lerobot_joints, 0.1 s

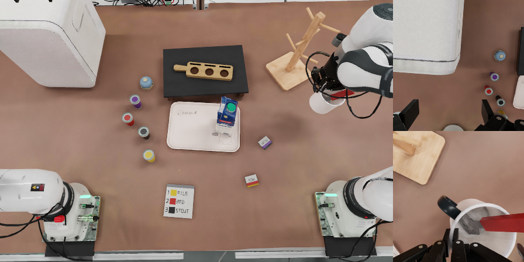R joints 25 -25 -9 -153 -4 128 51, 366 -415 219, -3 -1 -100, -51 -86 3, 8. L joints -1 -5 -6 -91 2 84 -7, 507 485 501, -5 3 -100, 3 -100 -3, 88. Camera -96 26 1037, 35 1 -94, -1 -100 -2
{"right_j1.pos": 24.5, "right_j2.pos": -25.0, "right_j3.pos": -8.9, "right_j4.pos": -153.0, "right_j5.pos": -3.6, "right_j6.pos": 127.7, "right_j7.pos": 51.4, "right_grip.pos": 9, "left_j1.pos": -0.6, "left_j2.pos": -4.6, "left_j3.pos": -5.8, "left_j4.pos": -91.2, "left_j5.pos": 2.1, "left_j6.pos": 83.7, "left_j7.pos": -7.1, "left_grip.pos": 100}

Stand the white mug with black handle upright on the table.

{"right_j1.pos": 24.7, "right_j2.pos": -21.1, "right_j3.pos": -10.1, "right_j4.pos": -156.5, "right_j5.pos": -3.2, "right_j6.pos": 136.9, "right_j7.pos": 48.8, "right_grip.pos": 0, "left_j1.pos": -0.6, "left_j2.pos": -4.6, "left_j3.pos": -5.8, "left_j4.pos": -91.2, "left_j5.pos": 2.1, "left_j6.pos": 83.7, "left_j7.pos": -7.1, "left_grip.pos": 100}
